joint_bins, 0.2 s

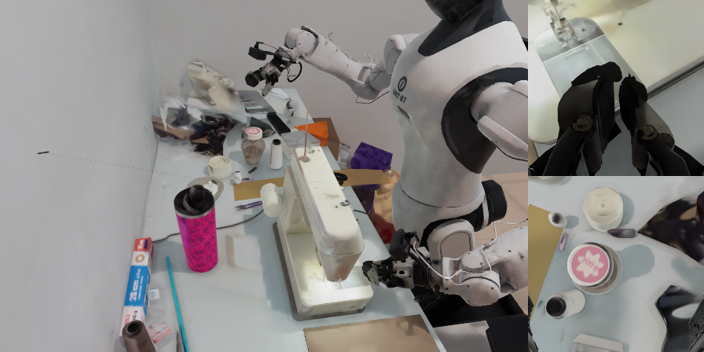R joints -84 -38 122 -105 -21 -24 73, 455 -457 290, 74 28 -61, 36 -93 -1, 120. L joints 137 -77 -103 -116 88 -32 16, 246 241 87, 82 -48 -31, -50 -86 0, 0. Camera 585 813 819, -11 -80 -58, -99 13 0

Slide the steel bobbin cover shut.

128 128 128 128 128 128 128 255 127 128 128 128 127 127 127 0
